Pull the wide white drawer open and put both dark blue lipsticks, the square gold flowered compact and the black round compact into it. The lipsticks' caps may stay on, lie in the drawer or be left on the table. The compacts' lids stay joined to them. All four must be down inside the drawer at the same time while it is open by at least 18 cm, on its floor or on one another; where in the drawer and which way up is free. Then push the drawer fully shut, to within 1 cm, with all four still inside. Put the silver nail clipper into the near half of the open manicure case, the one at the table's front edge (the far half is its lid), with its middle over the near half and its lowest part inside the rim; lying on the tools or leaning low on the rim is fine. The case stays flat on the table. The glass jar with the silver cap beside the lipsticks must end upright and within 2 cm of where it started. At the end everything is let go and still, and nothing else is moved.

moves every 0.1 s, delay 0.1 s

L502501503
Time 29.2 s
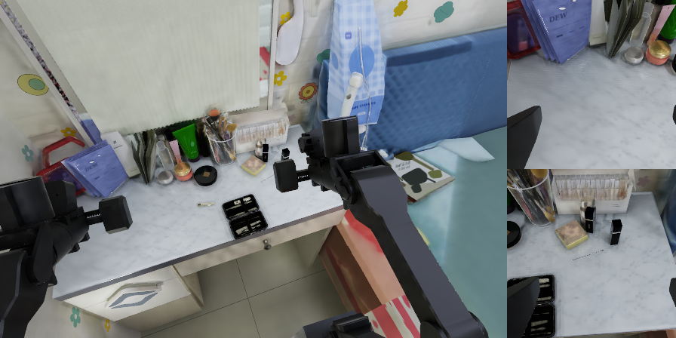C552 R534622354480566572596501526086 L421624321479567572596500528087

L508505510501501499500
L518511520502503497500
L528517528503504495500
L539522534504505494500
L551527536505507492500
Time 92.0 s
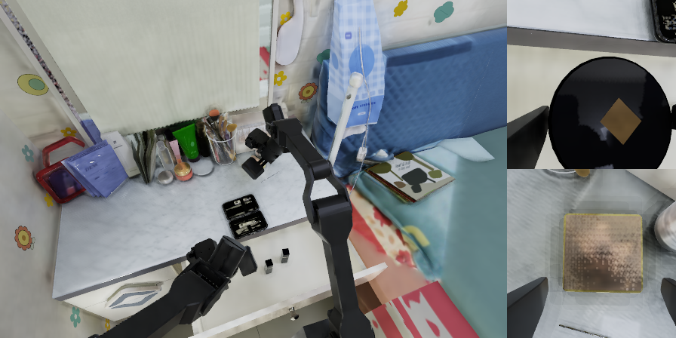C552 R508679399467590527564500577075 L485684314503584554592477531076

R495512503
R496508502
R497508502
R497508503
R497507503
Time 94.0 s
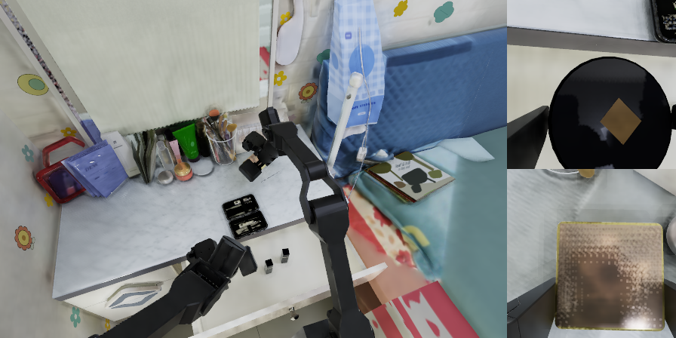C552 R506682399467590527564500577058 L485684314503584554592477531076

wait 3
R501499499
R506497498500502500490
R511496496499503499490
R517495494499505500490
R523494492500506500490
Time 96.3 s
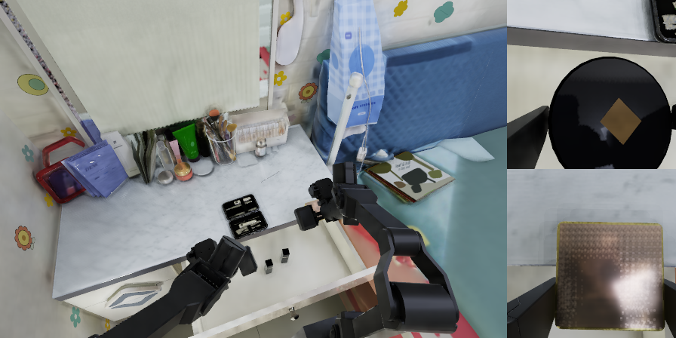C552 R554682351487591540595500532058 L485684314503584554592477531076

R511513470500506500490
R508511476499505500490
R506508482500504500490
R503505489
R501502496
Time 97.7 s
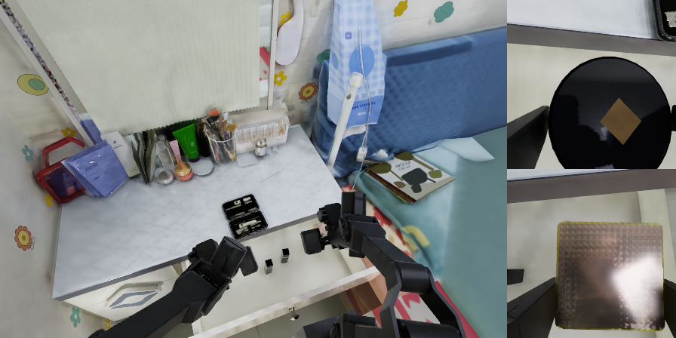C552 R559690338491591541597499523058 L486686315504584554592476531076

R500515501 L502515501
R500516500 L502515502
R500516500 L503515502
R500515500 L502515501
R499515500 L502515501
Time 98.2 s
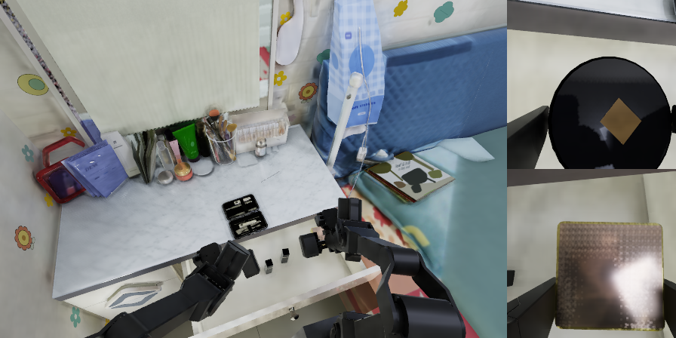C552 R559697339491591541597499523058 L487693316504584554592476531076

R499515500 L502515502
R500516500 L502515502
R500516500 L502515502
R500515500 L502515501
R500515501 L502515501
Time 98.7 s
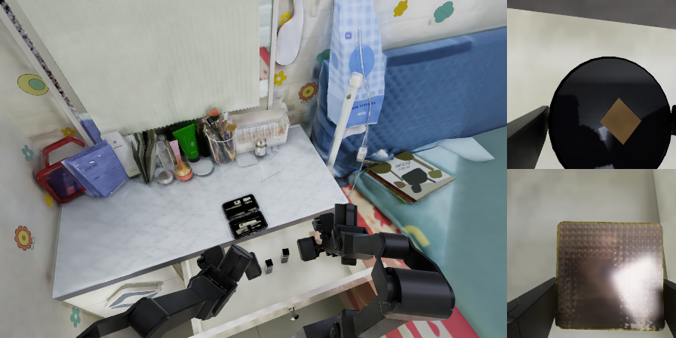C552 R558704339491591541597499523058 L488701316504584554592476531076

R500515500499501500490 L502515501
R500515500 L501515500
R500516499 L501516500
R500516499 L501515500
R500515499 L500515500
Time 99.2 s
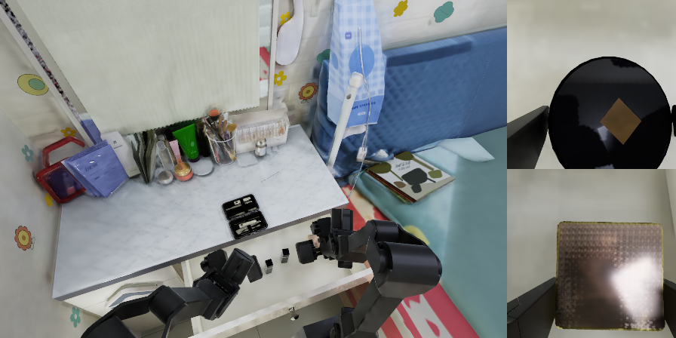C552 R558712339491591541597500522058 L489708317504584554592476531076

R500515500 L501515500
R500514500 L500515500
R500513500 L500515500
R500500500500500500490 L500500500
R500500500500500500490 L500500500
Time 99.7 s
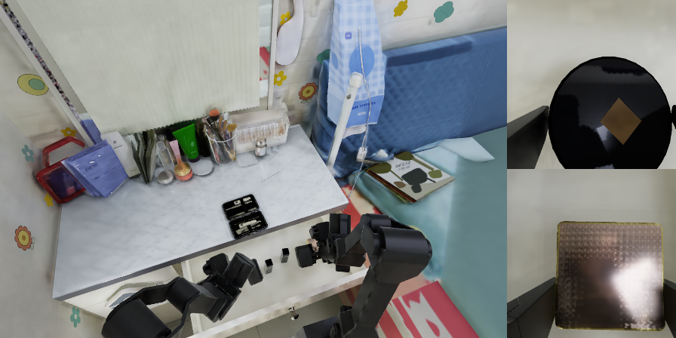C552 R559717337492592539598499521058 L489715317504584554592476531076

R500501498
R500496496 L500503500
R500496498
hold
hold
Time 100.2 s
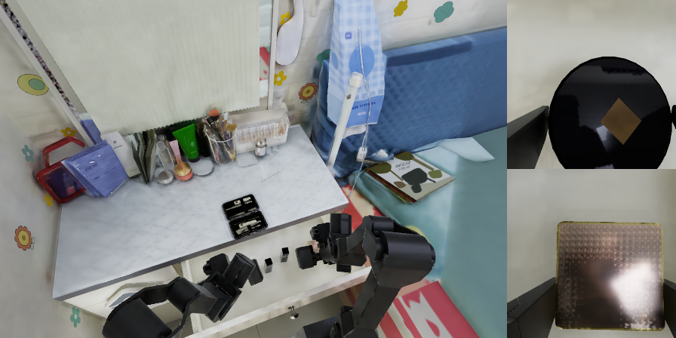C552 R559716336492593537598500521058 L489715317503584554592477531076

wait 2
R495500498501497500490 L499505501
R489501495502494500490 L499509501
R487501493502493501490 L499511500
R487501493502493501490 L499509499
R490504495501495501490 L500507499
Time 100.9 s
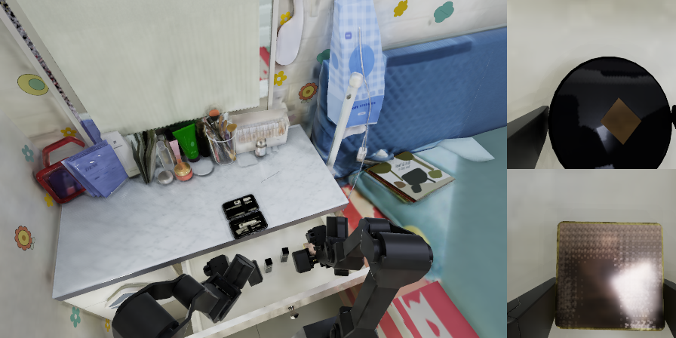C552 R555716334489592538596500527058 L489717317503584554592476531076

R492507496501496500490 L500505499
R497509498 L499503499
R498509499
R500507499 L500501499500501500514
R500506499 L500501499499501500511
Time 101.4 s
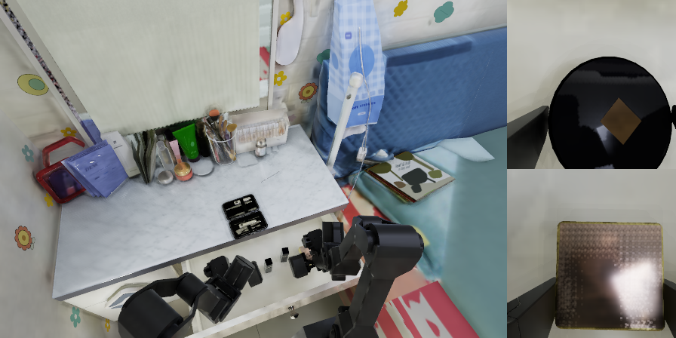C552 R552719333486591539595500532058 L489719317503584554592476531076

R501504500 L499501499499500500510
R500503500
R500501500500500500517 L501494498
R500500499500500500517 L501489495
R500500500500500500515 L501487493
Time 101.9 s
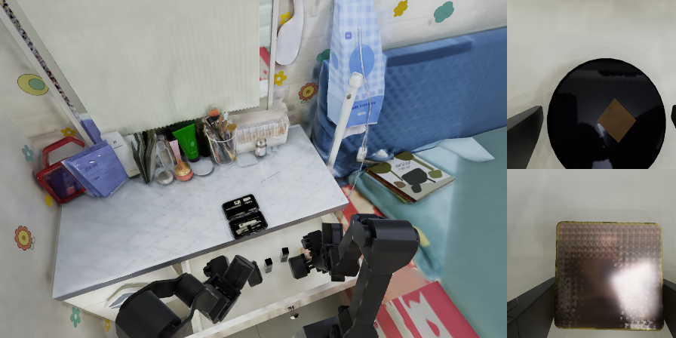C552 R552721333486591539595500532068 L489718317504584554592476531085

L501488493
R500494499 L501488492498501501460
R500487500 L501488492497501501460
R500485500 L501489490497501502460
R500486499 L502489490497501501460
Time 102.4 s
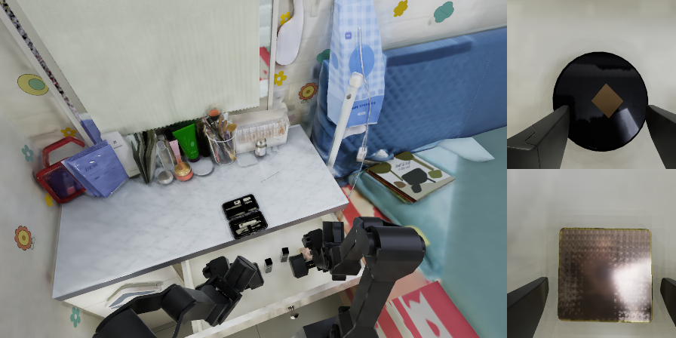C552 R552718333486591539595500532074 L490712313503586551593478531039

R500485500 L502490489497502501472
R500485500 L500491488496502502486
R501485500 L501492487495502502500
R501486499 L501493487495501502500
R501485500 L501492488495501502500
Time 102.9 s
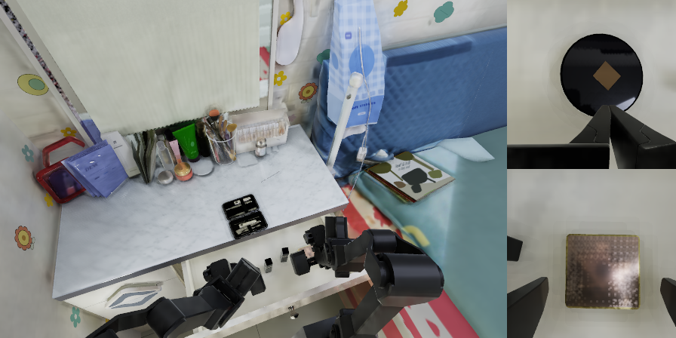C552 R552710333487591539595500532074 L490707307502589546594483529000

R500485500 L501493487495502502500
R501485500 L501493487495502502500
R501485499500501500500 L501492487495502502500
R501485499499503500512 L501491488496502502500
R502485500499504500512 L501492487495502502500
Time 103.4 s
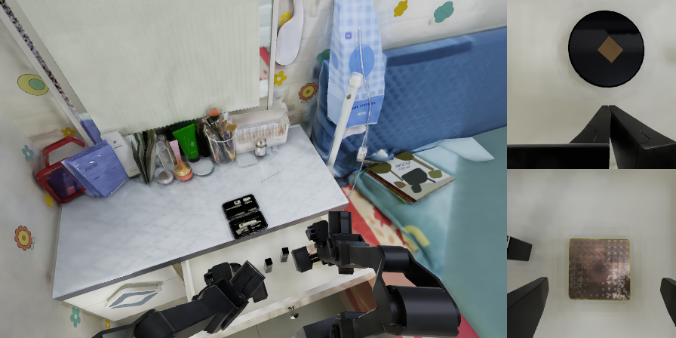C552 R553703332487591539595500531077 L491703301500592538595489528000

R503485501500506500506 L501492487495501502500
R504485500500507500500 L501493487495501502500
R505486500499508500500 L500493487495502502500
R505486500499508500500 L501493487495502502500
R506485500499508499500 L501492487495502502500
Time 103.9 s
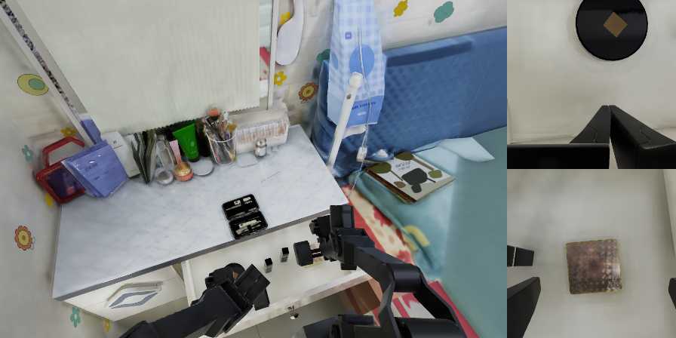C552 R554696332491592539598501521085 L491700294497595531596495526000

R505485500499508500500 L501492487495502502500
R504489500499507500500 L500494491497501502500
R503493501499505500500 L500496494498501501500
R503495500499503500500 L500497495
R502495500500503500500 L501497496498500500500
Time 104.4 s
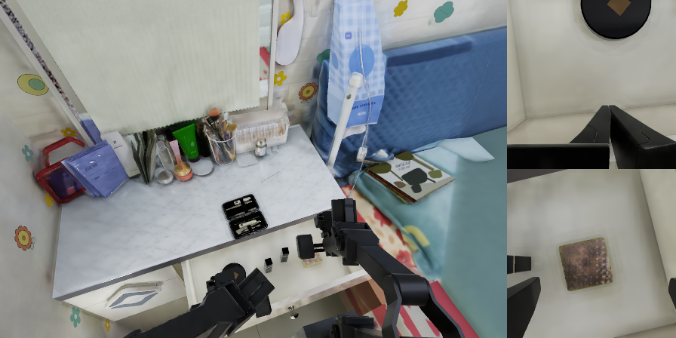C552 R557691332496593538600500510085 L491697290495597525597499524000

R501495500 L500498496
R501495501500503500500 L501497497498500501500
R502496501 L500498498
R502496500499503500500
R502496500
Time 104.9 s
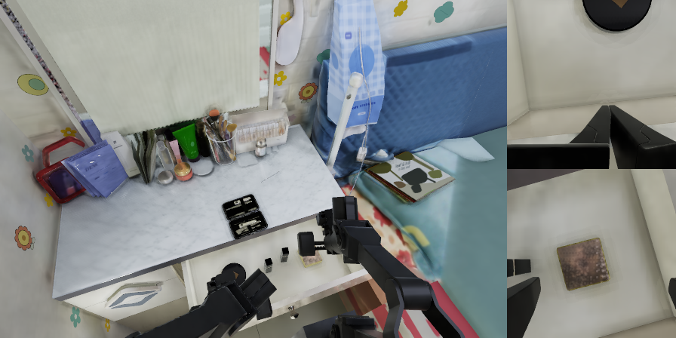C552 R557689332498593537600500506085 L491696288494597523597500523000

R502495501500503500500
R502495500
R502495500500502499500
R501496500500502500500
R501498500
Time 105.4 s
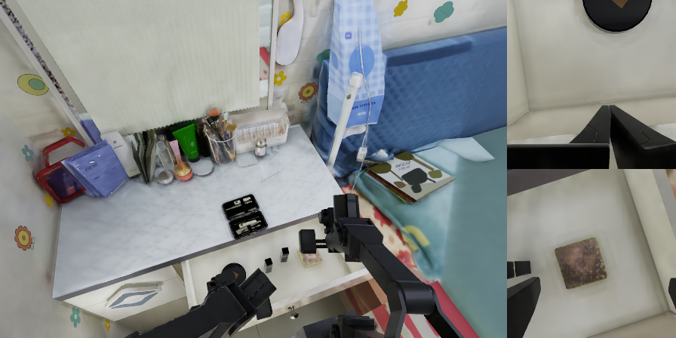C552 R558686332500593537600500501085 L491696288494597523597500523000

R501498501500502500500
hold
hold
hold
hold
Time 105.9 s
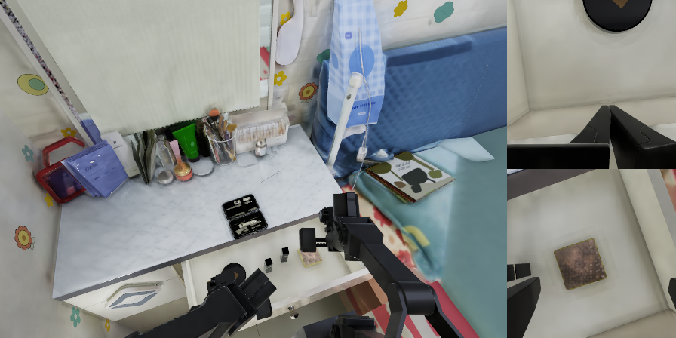C552 R558686332500593537600500499085 L491696288494597523597500523000

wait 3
L502501494
L503501488498500499500
L503501485497499499500
L502501485497499499500
L502501484497499499500
L503501485497499499500
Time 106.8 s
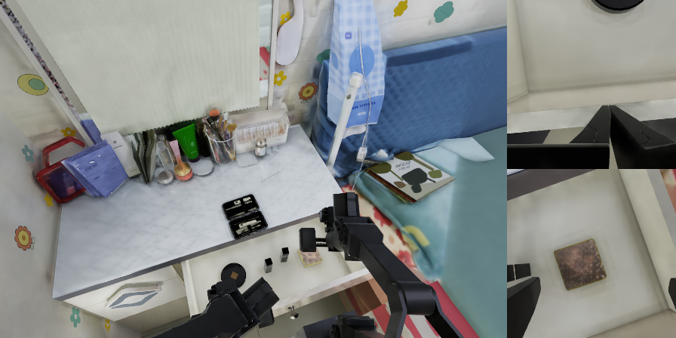C552 R558686332500593537600500499085 L493696282495598520597500524000

L503501485497499499500
L503501485497499499500
L502503486497499500500
L503505486497500500500
L502509489
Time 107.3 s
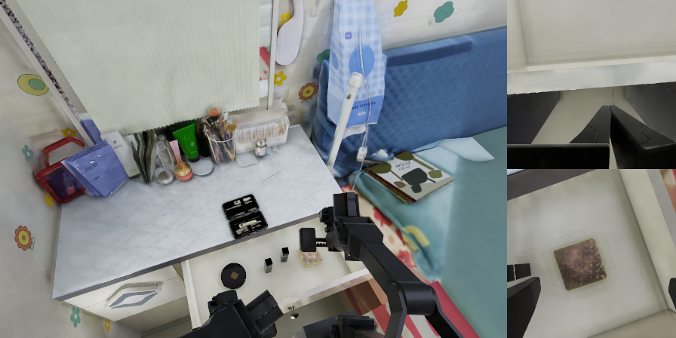C552 R558686332500593537600500499085 L494697275496599515597500526000

L501513493498499499500
L500515497
L501515499
L500515500
L500515500
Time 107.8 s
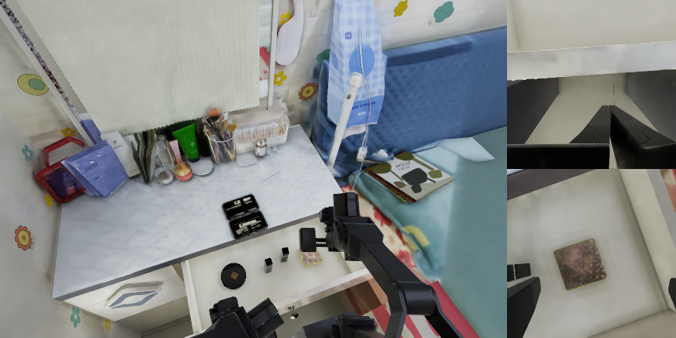C552 R558686332500593537600500499085 L495703273497599513596500527000

L498512505501500501500
L497508510502500501500
L495504513503500501500
L494502514503500501500
L494501515503500501500
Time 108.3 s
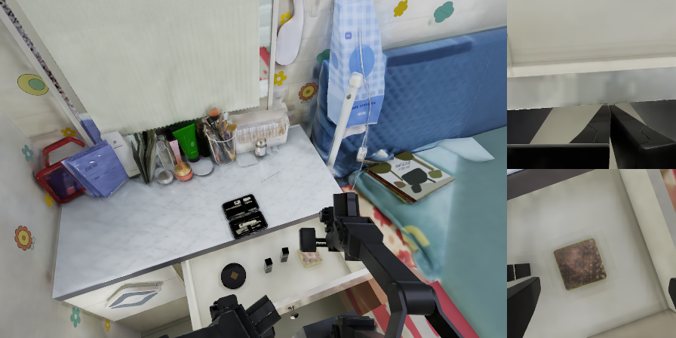C552 R558686332500593537600500499085 L493707276496599515596500527000

L495500514
L497500509
L497500510502500501500
L496500513503500501500
L495500515504500501500
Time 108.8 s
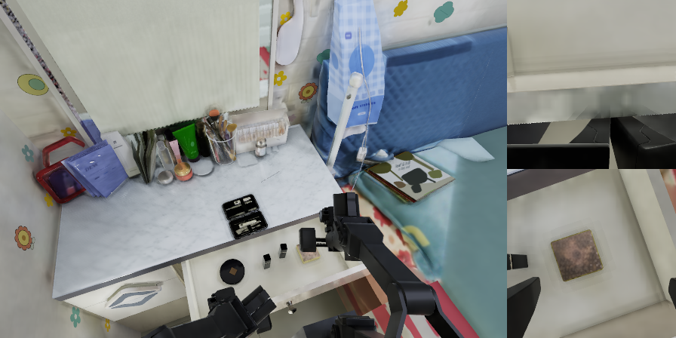C552 R558686332500593537600500499085 L491708281495598517596500527000

L495500516504500501500
L497499510
L497500510
L496500513502500501500
L495499516503500501500
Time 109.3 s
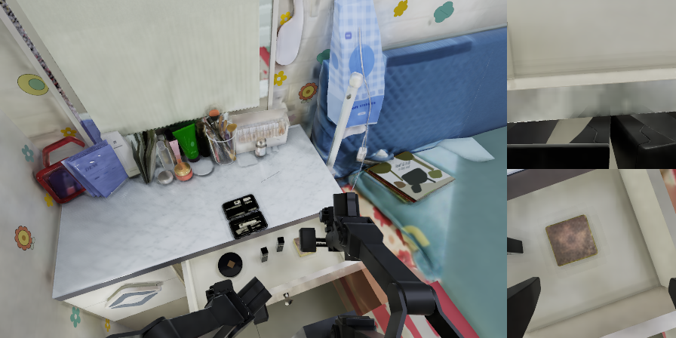C552 R558686332500593537600500499085 L489708287494598521596500527000

L494500516504500501500
L497500510
L497500510502500501500
L496499513503500501500
L495499515503499501500
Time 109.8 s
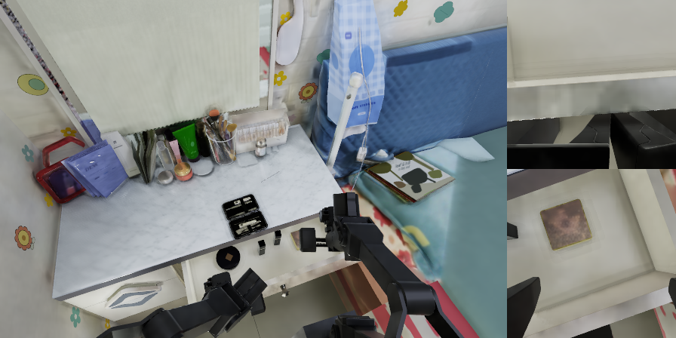C552 R558686332500593537600500499085 L488708293493597525596500526000

L495499516503499501500
L495499516504500501500
L495500516504500501500
L496500510
L496499511502500501500
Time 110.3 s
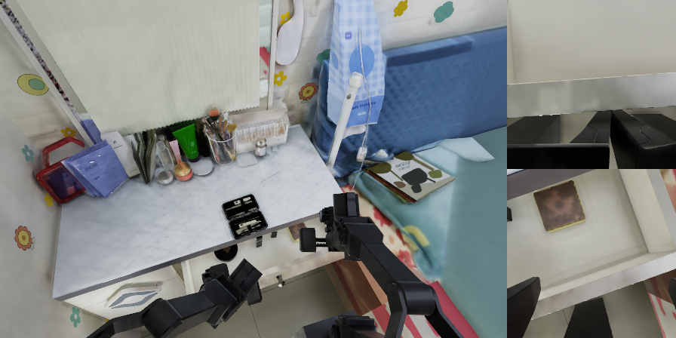C552 R559686332500593537600500499085 L485708300491595530596500527000

L495499513503500501500
L496499515504500501500
L495499516504500501500
L495499516504500501500
L495498517504500501500
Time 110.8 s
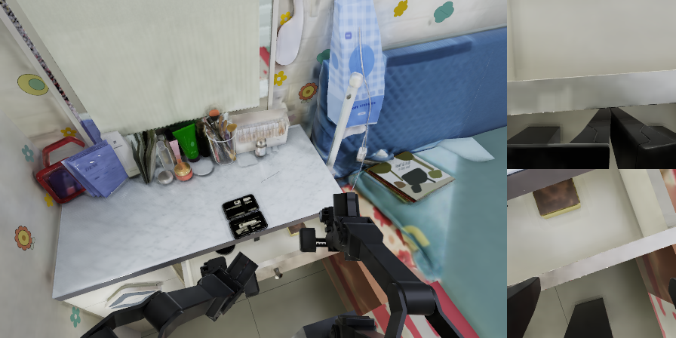C552 R559686332500593537600500499085 L483708305490594534596500526000

L495499516504500501500
L495499516504500501500
L495498516505500501500
L495498516505500501500
L496498516505500501500
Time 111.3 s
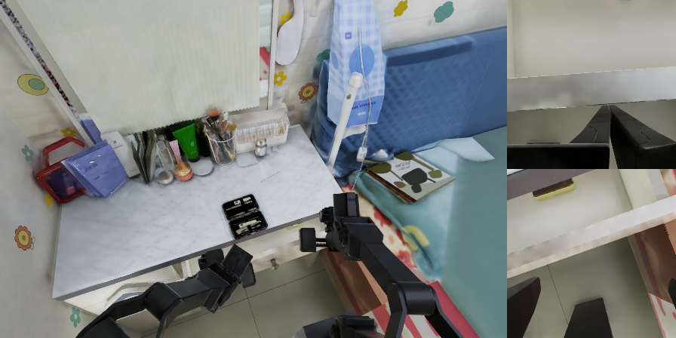C552 R559686332500593537600500499085 L481708312489591539596500526000

L495498517505499501500
L495499516504499501500
L495498517505500501500
L495498517505500501500
L495498516505500501500
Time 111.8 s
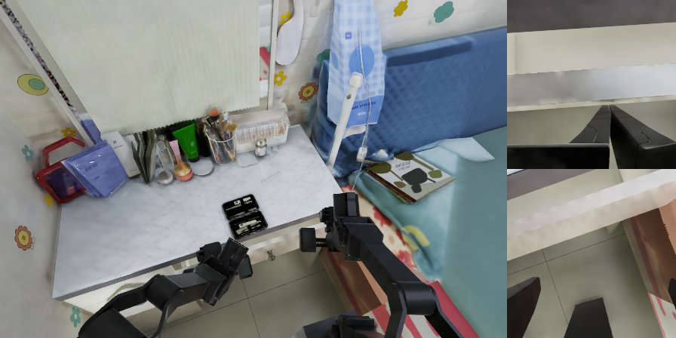C552 R559686332500593537600500499085 L478708319487588546596500527000

L496497516504500501500
L495498515504500501500
L496498514504499501500
L497498511504499501500
L498498509503500501500
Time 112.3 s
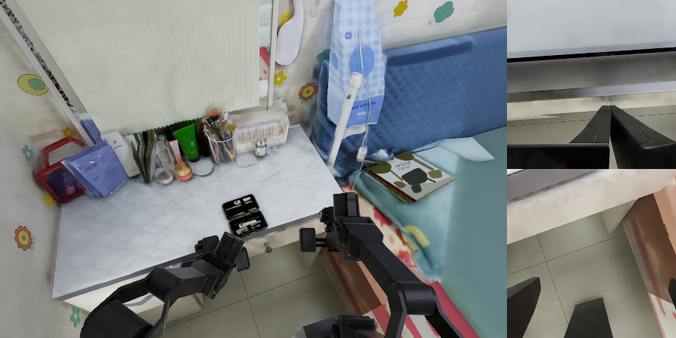C552 R559686332500593537600500499085 L476708326486585551596500527000

L498498508
L499498506
L500498505
L500499502
L500499502
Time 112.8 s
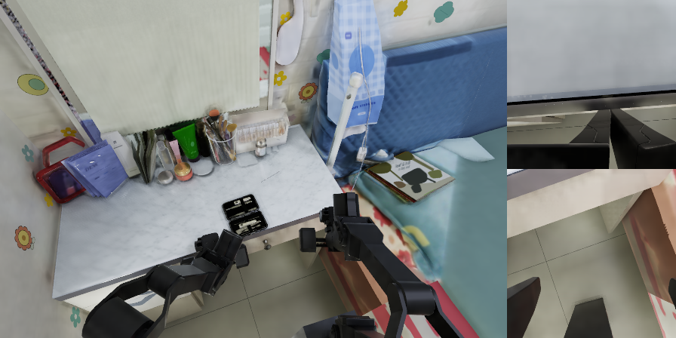C552 R559686332500593537600500499085 L475708328485584552596501526000

L501497499501500500540
L502496495501500500540
L502495493501499500540
L500498495500499500540
L502495494498500499538
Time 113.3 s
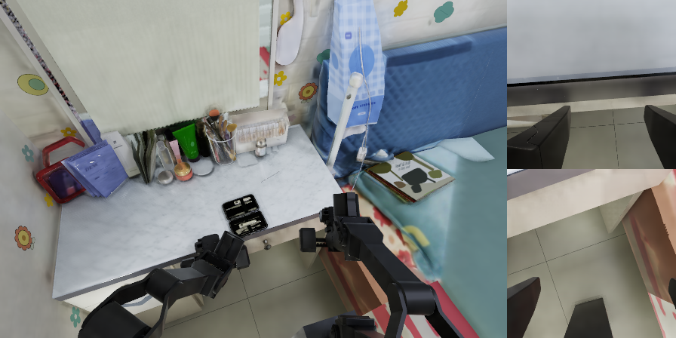C552 R559686332500593537600500499085 L476706327485583553596500527053

L503492492497500499528
L503490490497500499506
L504488491497500499500
L503491493497500499500
L502493494
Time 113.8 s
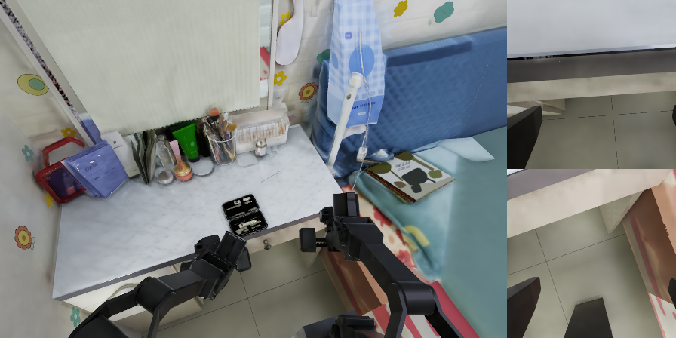C552 R559686332500593537600500499085 L477702323486586549596500527086

L501495498
L500498499
hold
hold
hold
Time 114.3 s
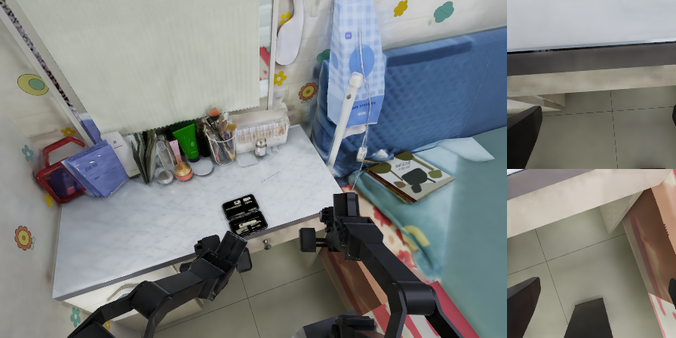C552 R559686332500593537600500499085 L478701322486586548596500527086

hold
hold
hold
hold
hold
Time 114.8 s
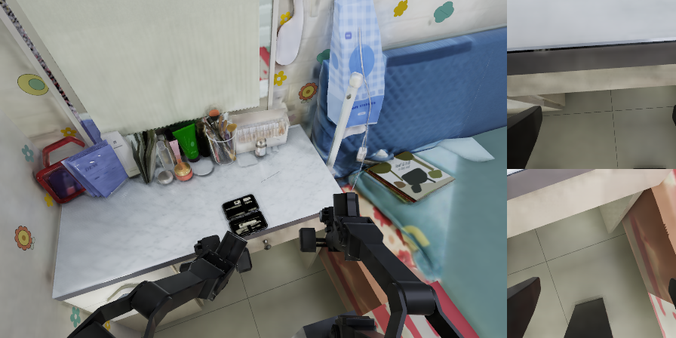C552 R559686332500593537600500499085 L478701321486587548596500527086

hold
hold
hold
hold
hold
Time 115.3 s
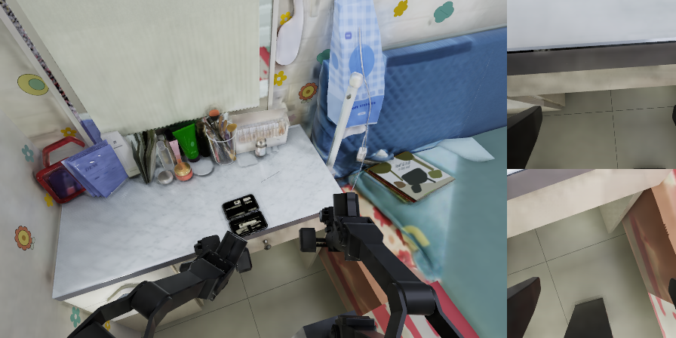C552 R559686332500593537600500499085 L478701322486587548596500527086

done
